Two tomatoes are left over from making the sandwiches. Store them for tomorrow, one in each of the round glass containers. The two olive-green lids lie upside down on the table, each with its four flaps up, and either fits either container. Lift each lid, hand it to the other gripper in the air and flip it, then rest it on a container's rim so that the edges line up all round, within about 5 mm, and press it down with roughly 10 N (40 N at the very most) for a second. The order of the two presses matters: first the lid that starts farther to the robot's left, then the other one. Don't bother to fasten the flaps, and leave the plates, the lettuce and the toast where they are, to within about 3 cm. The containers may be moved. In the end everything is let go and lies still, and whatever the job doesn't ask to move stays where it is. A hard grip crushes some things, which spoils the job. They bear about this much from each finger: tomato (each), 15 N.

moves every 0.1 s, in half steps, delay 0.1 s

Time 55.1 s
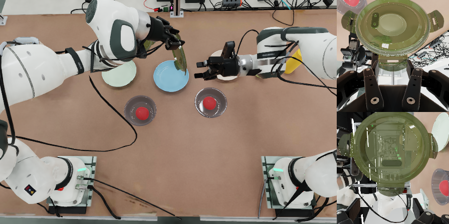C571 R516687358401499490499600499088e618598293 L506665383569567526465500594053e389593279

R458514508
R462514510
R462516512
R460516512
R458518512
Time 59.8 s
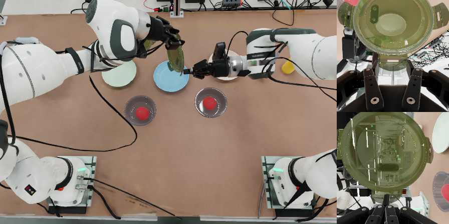C571 R507689358400500491500600500001e614600295 L506665383569567527464500593053e389593279

R498500500498498500540
R498502500498500500540
R500502502498500500540
R500502502498500500534
R500502502500500500522
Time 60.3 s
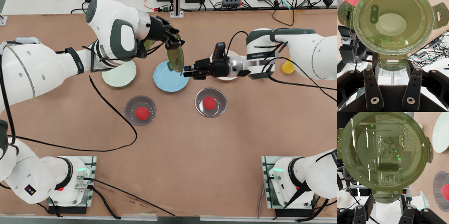C571 R507688358400499490499600499056e614600295 L506665383569567527464500593053e389593279

R500502502500500500510
hold
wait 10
R494502502500504500500
R490504504500510500500
R488504504500514498500
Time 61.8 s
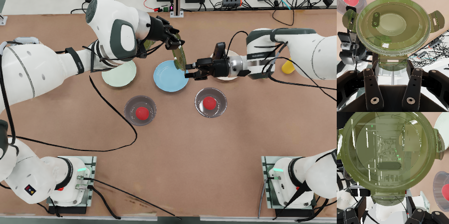C571 R506688359400499491499600499072e614600295 L506665383569567527464500593053e389593279

R488506504500518498500
R492508500502514498500
R498506496504510498500
R502504494504508496500
R502502496504506496500
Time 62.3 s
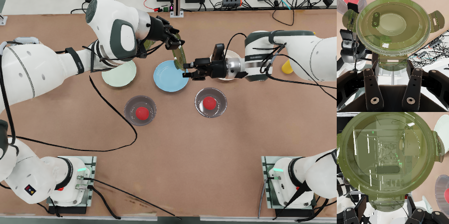C571 R505689360400498496498600497072e614600295 L506665383569567527464500593053e389593279

R502502494504506496500
R502498492504504498500
R500496490504502498460
R502494494502502498460
R502496498502502500460
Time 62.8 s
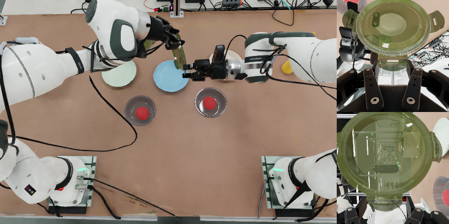C571 R504689359400500498500600499062e614600294 L506665383569567527464500593053e389593279

R504498500500500500460
R502500500500500502460
R500502502500500502460
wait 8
L498502502
L498502502
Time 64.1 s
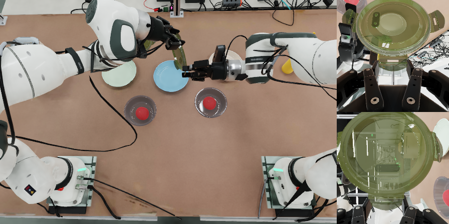C571 R505689359400500499500600499054e614599293 L506665383570567526465500594053e389593279

L498502502
L498502502
R502502504 L498502502
R502502504 L498502502
R502502504 L498502502500500500525
R502502504 L498502502500500500525
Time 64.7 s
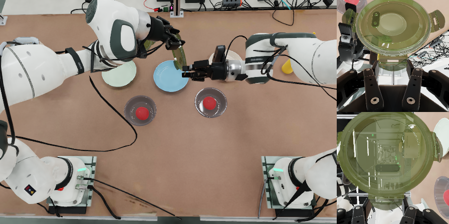C571 R505689359400499499499600499054e614599293 L506665383570567526465500594053e389593279

R502502504 L498502502500500500525
L498502500500500500518
R496500498 L502502496500502500505
R492498494 L506502494
R492498494 L506500494
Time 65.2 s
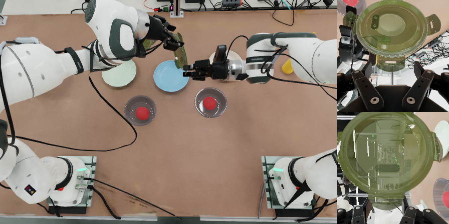C571 R506689360400499500499600500054e614599293 L505665384569567527464500593078e389593279

R492498496 L506500494
R494498496 L506500494
L504500496
hold
R500498504
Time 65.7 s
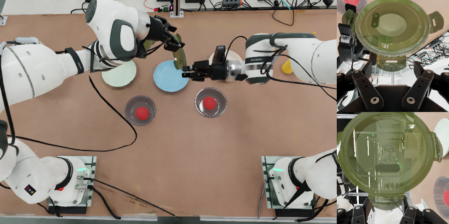C571 R505689359400499499499600500054e614599293 L505665383569567526465500594078e389593279

R500498504 L490472498
R500500504 L482446494
L462424496502504504500
L444410499504510508500
L444424503504508510500
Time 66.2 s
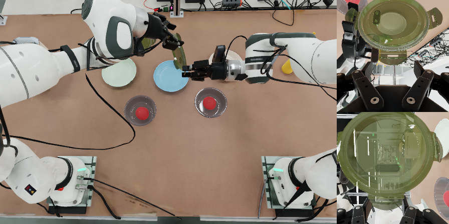C571 R505689359400499499499600500054e614599293 L504660382570567525467498594078e387592277

L436454515508516516500
L434486525514524524500
R510502498506496498490 L432510537518532528500
R516506496514492496490 L430520545520536532500
R532512494526488494490 L429522549522536532500
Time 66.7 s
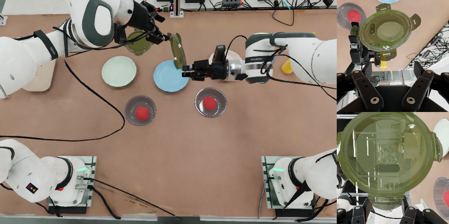C571 R505689359400500499500600500054e614599293 L491655384564574520483488598078e382591274

R542514494538486494490 L433522553522538532500
R552518493546482494490 L435524555522538532500
R558516489550480497490 L437526557522538534500
R558516487552478497490 L437528559522538534500
R558514485552478497490 L439530559522538534500
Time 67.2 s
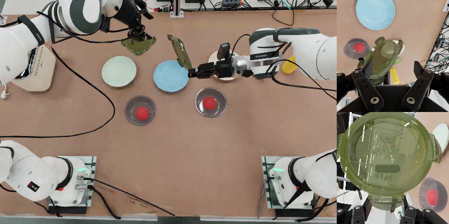C571 R512693358401507490505597522054e616599294 L476660389553583516511474596078e381591276

R558514483552478497490 L443534557522540534500
R556512481552476497490 L445538557522540534500
R558510481552476497490 L449542557522540534500
R560506481552476499490 L451546558522538534500
R560506481552478499490 L453550556522538534500
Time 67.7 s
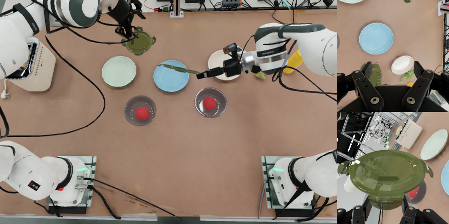C571 R522699357404518480505586552054e618599295 L465667396539591516541467585078e382592281

R562506479552478499490 L455554554522538534500
R562508477552476497490 L459558554524540534500
R564510475552476497490 L463562556524540534500
R566516475552478497490 L469570558526540534500
R566520475554478495490 L473576556526538532500
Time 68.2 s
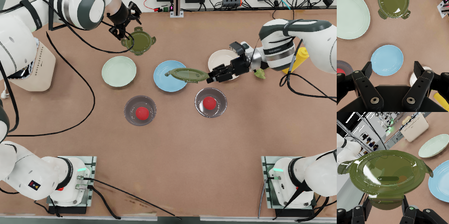C571 R533704356408528474499565576054e620599294 L456678402524595519568470567078e385594285

R568526471552478495490 L477584552526538532500
R570528467552478495490 L480590548526540532500
R570532467550480497490 L486592542526540532500
R570534467550480497490 L492594538526540530500
R556522469538484498490 L500568528520530522500
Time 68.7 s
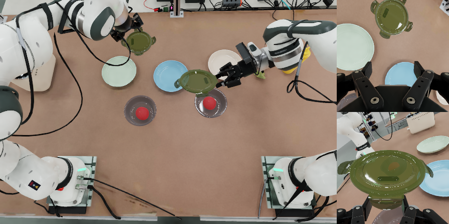C571 R544712356413541473490539592054e622597293 L450694409510596527588479543078e388597291

R556526467536484496490 L502568528520530522500
R558532467540482496490 L498570532522532524500
R550524469534484498490 L498556528518526520500
R552528467532484498490 L500566528518528520500
R554530469534484498490 L500574530520532524500
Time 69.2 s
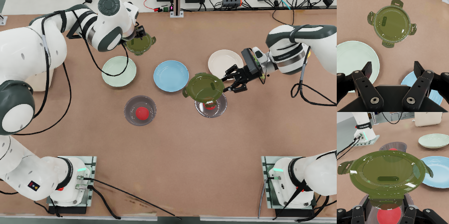C571 R552720354417550476483518597054e623597292 L449708413502594535596489525078e392600296

R546522470528486498490 L502560528518528520500
R538516470524488498490 L502568528518528520500
R532510470520490500490 L502574532520530520500
R526504472516490500490 L502566530518526518500
R522496472512492502490 L504574534518522516500
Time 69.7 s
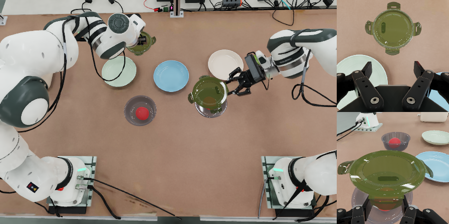C571 R558726354420556479477504597054e624597292 L447721417496590543600502506078e397605301

R516490474508494502490 L506578538516522514500
R514486476504496502490 L508574540516520512500
R512486476 L510570546514514510500
R512486476 L513560550512510506500
R512486476 L517550552512508504500
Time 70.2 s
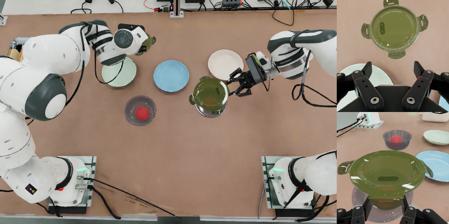C571 R559727353420557479476502597054e624597291 L444735420493587549599511494078e403612307

R510486478 L517540550510506502500
R506486482 L518528542510506502500
R502490488 L518520538510504500500
R498494494 L518514534510504500500
L518512532508502498500
